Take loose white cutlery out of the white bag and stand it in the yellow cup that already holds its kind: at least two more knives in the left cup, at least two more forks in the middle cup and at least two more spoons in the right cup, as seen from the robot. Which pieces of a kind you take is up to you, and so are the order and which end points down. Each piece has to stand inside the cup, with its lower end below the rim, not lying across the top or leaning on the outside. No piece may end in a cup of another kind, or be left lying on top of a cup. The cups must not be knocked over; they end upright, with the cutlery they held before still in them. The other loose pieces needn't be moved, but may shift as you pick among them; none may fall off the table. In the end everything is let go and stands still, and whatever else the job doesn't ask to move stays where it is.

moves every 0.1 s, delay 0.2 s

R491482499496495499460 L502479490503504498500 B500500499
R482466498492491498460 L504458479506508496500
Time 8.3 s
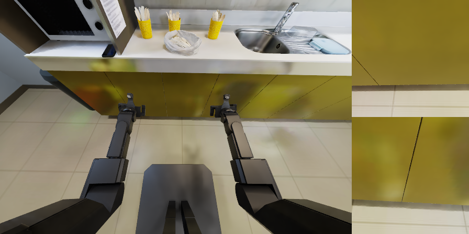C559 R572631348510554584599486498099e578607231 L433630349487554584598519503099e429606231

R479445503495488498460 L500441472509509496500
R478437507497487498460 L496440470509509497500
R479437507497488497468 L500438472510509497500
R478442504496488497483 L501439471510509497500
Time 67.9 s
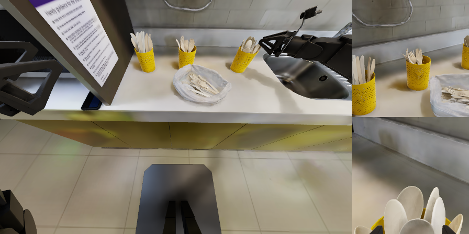C560 R595555384431513571572501570037e626527280 L439527298557496582582500443099e390585208

R497501499
hold
hold
hold
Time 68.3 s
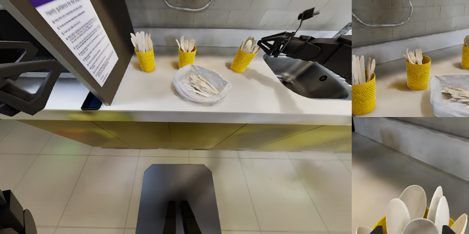C560 R595556384430513570571501570037e626527280 L439527298557496582582500443099e390585208

R509498490
R519496480
R530490473497502494500
R536484472494504489500
R524479479496502492500
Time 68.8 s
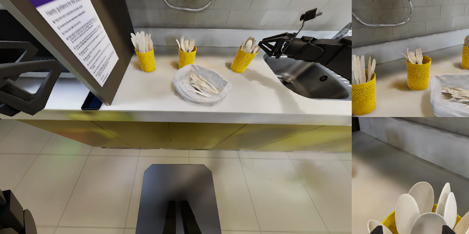C560 R596556380430516569570501571037e628526277 L439527298557496582582500443099e390585209

R500478482496501491495
R483490479492502487495
R465493474492499487500
R461493478494498488500
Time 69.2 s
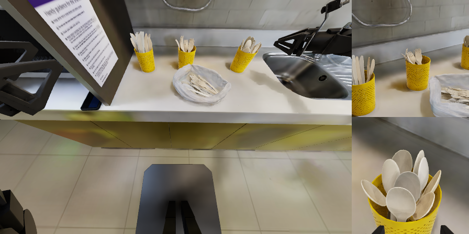C560 R605553373439534571575497566034e635521267 L439527298557496582582500443099e390585209

R464497485495497492500
R464498486495498492500
R468500487494501490500
R464498485495499491500e500501501
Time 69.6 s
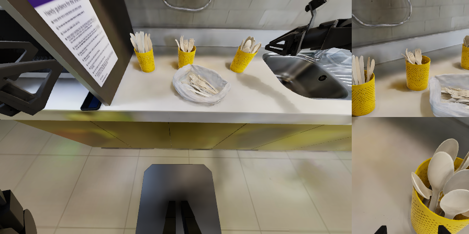C560 R593554367446550567575492566032e637518262 L439527298557496582582500443099e390585208

R462498485495498491500e498502505
R460499487495499490500
R457502487495498491500
R454500487495497491500
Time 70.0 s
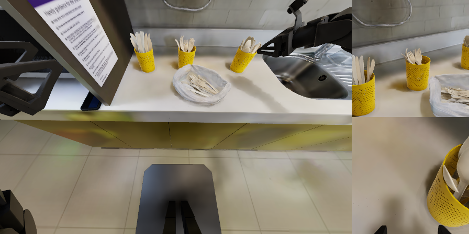C560 R584556362458565564576487563032e637517262 L439527298557496582582500443099e390585208

R459500487494498489500
R461500488495498490500
R459500488495498490500
R460501487494499489500
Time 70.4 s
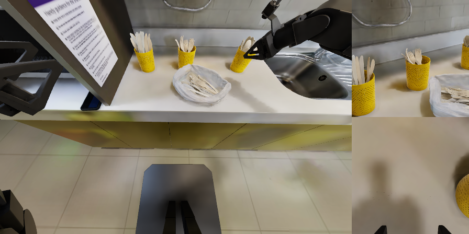C560 R570558358469576557575483564032e633517270 L439527298557496582582500443099e390585208

R462500488495498491500e481500527
R460500488495498490500e477500529
R463503488494500489500
R463503488494498491500
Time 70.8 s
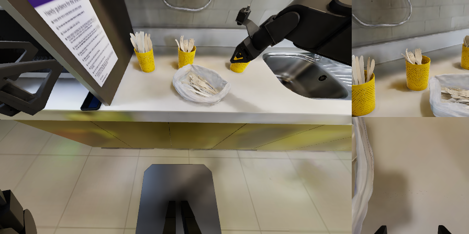C560 R557561354482585550573477564032e626516280 L439527298557496582582500443099e390585208

R463504488494498490500
R468506490494501488500
R470506492495499490500e465476526
R470510492495499490500e461473525
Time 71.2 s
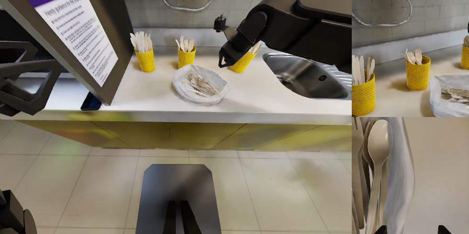C560 R545564349496591541571474565032e616515291 L439527298557496582582500443099e390585208

R480511494494502488500
R479515494494500489500
R488508500497501494500
R497508503498503495500e479480507
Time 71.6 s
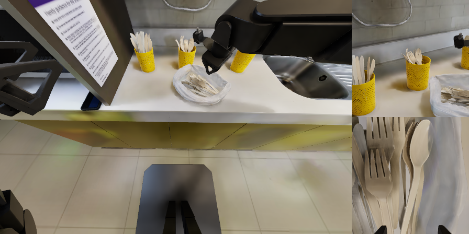C560 R533569344508594533567470568032e602509301 L439527298557496582582500443099e390585208

R501511504498504494500e478477506
R499508504499501492500
R495505505499501495500
R499504505499502496500e482484504
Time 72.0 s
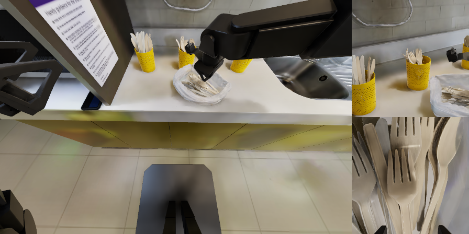C560 R531575342516595528565469569032e593505305 L439527298557496582582500443099e390585208

R500506505499503497500e481480503
R501501505500502495500
R500501505500502496500
R500503505499502497500
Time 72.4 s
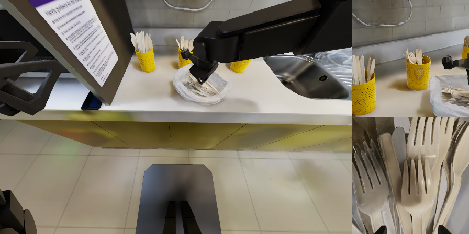C560 R529578342520595525564468570032e586502307 L439527298557496582582500443099e390585208

R501501505499502498500e485485501
R502499505e488484500
R504493508503501497500
R502493508503501499500
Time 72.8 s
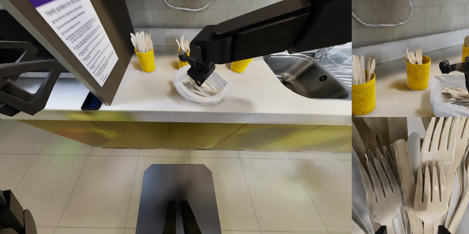C560 R528581341522595522564469570032e583500308 L439527298557496582582500443099e390585208

R501494506
R501496504
R500497503
R500499502
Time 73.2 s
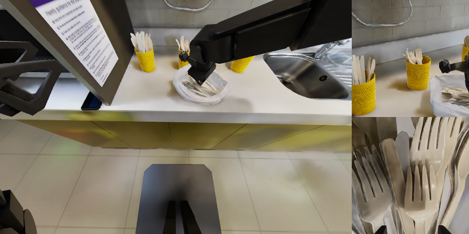C560 R528579343523594524564467570032e581498308 L439527298557496582582500443099e390585208

hold
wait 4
R503505503497499503500
R505510506494497505500
R509509507495500504500
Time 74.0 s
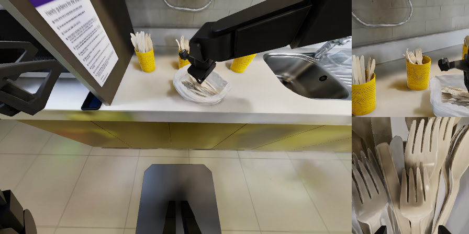C560 R528579343523594524563467570032e581497308 L439527298557496582582500443099e390585208

R512512506498503502500
R508513502
R506513499
R506512500
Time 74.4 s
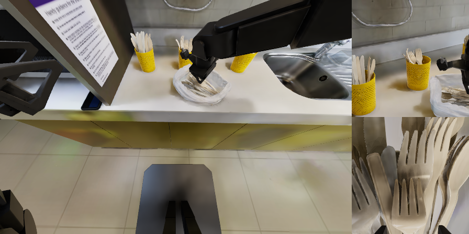C560 R529581346519596521563472572032e583499308 L439527298557496582582500443099e390585208

R507512501
R506512500
R506512499
R507513500
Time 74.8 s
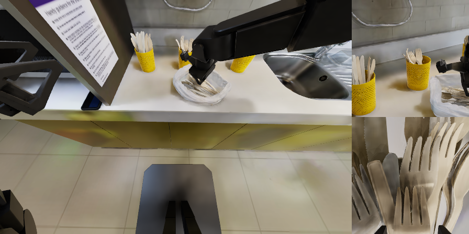C560 R529583346518596521563472572032e583500308 L439527298557496582582500443099e390585208

R507512500
R507510499
R506507499
R506507499
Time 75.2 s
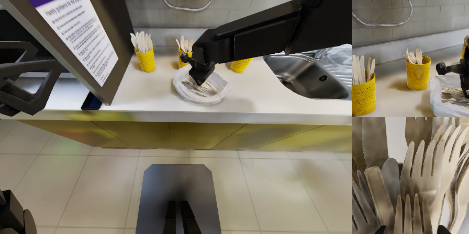C560 R529585347518596521563472572032e583502309 L439527298557496582582500443099e390585208

R506507499
R506505499
R505504499
R503503499
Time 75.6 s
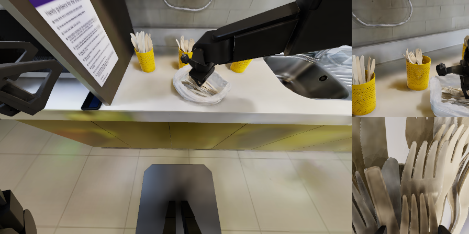C560 R529585347518596521563472572032e583502309 L439527298557496582582500443099e390585208

R501502499
hold
hold
hold
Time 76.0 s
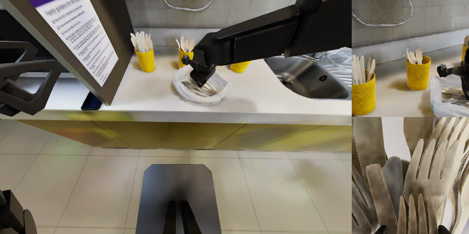C560 R530586346518596520564473572032e584503309 L439527298557496582582500443099e390585208

R500499500500500500495
R500499500500500501495
R500499500500500501490
R500499500500501500490
R499499500500500500490
